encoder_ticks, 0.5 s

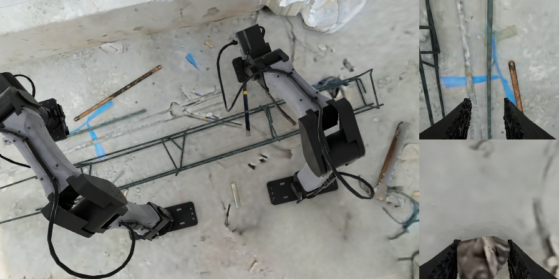R joints 11 106 64 -29 1 4, 386 -139 19, 32 3 -95, 12 -99 0, 43. L joints 29 109 97 -77 -3 -66, 312 391 126, -2 5 -100, 100 7 -1, 32. Camera 115 39 1004, 8 -2 -100, -24 -97 0
2178,3253,2774,1719,2063,2091,43,2375,3287,3146,1175,2018,1296,32

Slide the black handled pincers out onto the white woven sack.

2238,3332,2923,1665,2021,1987,0,2372,3253,3189,1100,2015,1292,33
